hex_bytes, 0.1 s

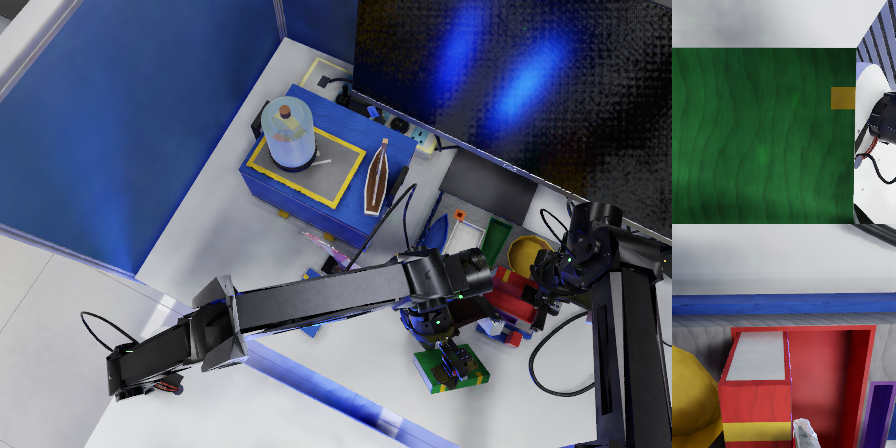R 335 762 106, -1 100 -2, -45 -2 -89, 22. L 165 739 -20, 28 74 -61, 28 -67 -69, 70. Camera 828, 0 96 28, 100 0 0

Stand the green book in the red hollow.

800800800800800800E0A8008008007FC8037F951F
